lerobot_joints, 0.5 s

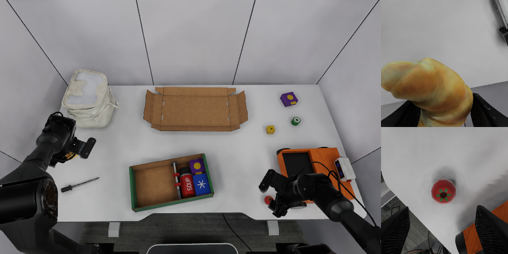R joints 7 73 -28 4 46 -49, 172 -271 72, 6 8 -99, 80 -60 0, 64. L joints 11 101 -66 29 54 98, 325 457 105, 3 41 -91, -98 21 6, 49. Camera 10 19 856, 49 -1 -87, -1 -100 0
{"right_j1.pos": 7.2, "right_j2.pos": 72.6, "right_j3.pos": -27.6, "right_j4.pos": 4.1, "right_j5.pos": 45.8, "right_j6.pos": -49.3, "right_grip.pos": 64, "left_j1.pos": 11.4, "left_j2.pos": 101.4, "left_j3.pos": -65.8, "left_j4.pos": 29.0, "left_j5.pos": 54.2, "left_j6.pos": 98.1, "left_grip.pos": 50}

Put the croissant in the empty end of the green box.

{"right_j1.pos": 7.2, "right_j2.pos": 72.6, "right_j3.pos": -27.6, "right_j4.pos": 4.1, "right_j5.pos": 45.8, "right_j6.pos": -49.3, "right_grip.pos": 65, "left_j1.pos": 3.6, "left_j2.pos": 87.5, "left_j3.pos": -62.5, "left_j4.pos": 19.8, "left_j5.pos": 61.0, "left_j6.pos": 78.0, "left_grip.pos": 47}
